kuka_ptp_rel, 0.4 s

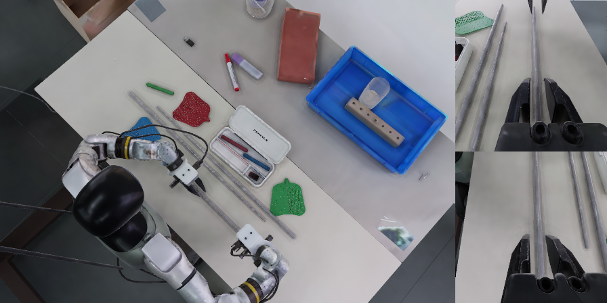R joints 5 -74 11 14 26 -25 76, 173 -248 38, 4 62 -79, 100 -8 -1, 19. L joints -29 31 -48 -13 -15 25 -44, 190 -65 35, -6 -86 -50, -100 7 1, 16. Camera 65 -269 1431, 19 16 -97, 65 -76 1

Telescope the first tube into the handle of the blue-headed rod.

R: PTP_REL {A1 -2.50, A2 2.22, A3 2.06, A4 0.05, A5 -2.38, A6 1.51, A7 -1.26}
R: GRIP(19.2)
L: PTP_REL {A1 -0.28, A2 -4.13, A3 -2.39, A4 5.62, A5 2.35, A6 -2.77, A7 1.27}
L: GRIP(15.4)
